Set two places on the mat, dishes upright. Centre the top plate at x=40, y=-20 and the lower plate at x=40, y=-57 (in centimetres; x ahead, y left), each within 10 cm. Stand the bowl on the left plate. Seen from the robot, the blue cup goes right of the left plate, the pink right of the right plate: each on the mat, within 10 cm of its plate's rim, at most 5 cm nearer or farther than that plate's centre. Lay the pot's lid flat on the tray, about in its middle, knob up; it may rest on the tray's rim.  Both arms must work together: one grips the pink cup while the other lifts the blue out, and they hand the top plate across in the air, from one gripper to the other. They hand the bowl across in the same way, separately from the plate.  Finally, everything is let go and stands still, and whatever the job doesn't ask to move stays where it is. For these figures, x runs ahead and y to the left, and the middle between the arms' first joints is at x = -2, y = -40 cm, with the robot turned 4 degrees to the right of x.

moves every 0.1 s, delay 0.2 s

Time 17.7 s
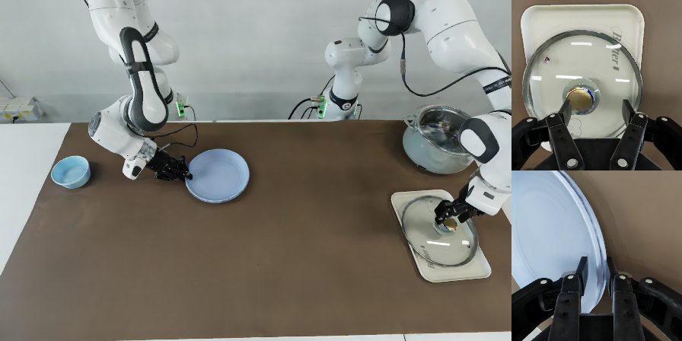C554 R444719400557582506419558492022e401588487 L640698351497600496400497493060e612603467

R500500503 L463502533500509502495
R500500503 L463502533499509502495
L458502533498510502500
L466501530498509501500
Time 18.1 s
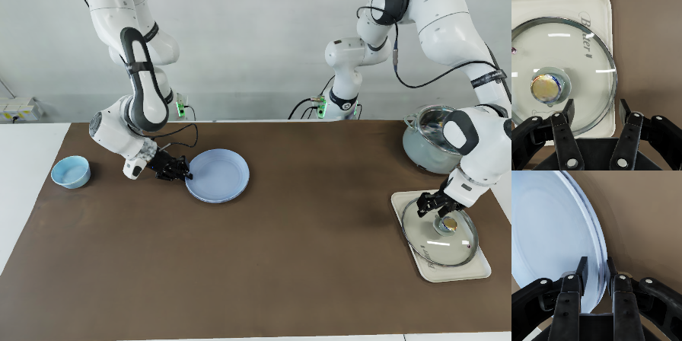C554 R445719401557582506419558492022e401588487 L628699357494600498400494500055e609599472

L464501531498510501500
L463501532498510502500
L459501534497511502500
L467501531498509501500
